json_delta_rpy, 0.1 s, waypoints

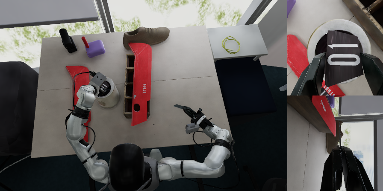R 270 -253 217, 74 63 -22, 23 7 97, 2. L 411 159 206, 51 -22 -83, -61 -78 -17, 48. Camera 47 -48 1059, 34 -1 -94, -5 -100 -1

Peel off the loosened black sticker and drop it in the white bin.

{"right": {"position": {"x": -0.3, "y": 0.4, "z": -0.5}, "rotation": {"roll": -0.2, "pitch": 0.1, "yaw": 0.1}, "grip": 0.00}, "left": {"position": {"x": 0.7, "y": 13.3, "z": -21.6}, "rotation": {"roll": 3.1, "pitch": 3.4, "yaw": -2.2}, "grip": 0.46}}
